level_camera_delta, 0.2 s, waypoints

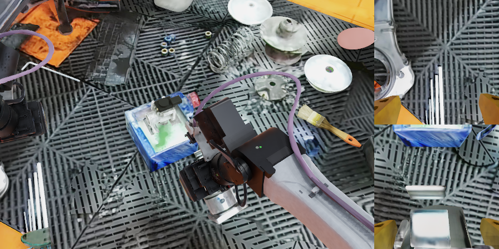R 83 694 336, -18 92 35, 86 -2 51, 76. L -296 662 402, -12 92 38, 96 1 30, 73. Camera 854, 4 84 54, 100 -5 0

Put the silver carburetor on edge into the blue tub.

R498493504502500501461 L500500500500501500501
